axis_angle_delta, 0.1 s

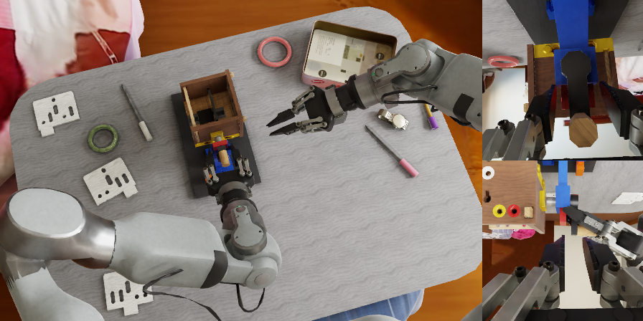R 501 -110 210, 1 90 -44, -100 1 -1, 19. L 504 -2 158, 88 -3 -48, 3 100 0, 39. Camera 106 63 1254, 31 -9 -95, -26 -97 0

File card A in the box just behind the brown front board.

right gripper: 1.9
left position: 0.1 -0.1 0.3; rotation: -0.39 -0.92 0.05 0.3; gripper: 4.1
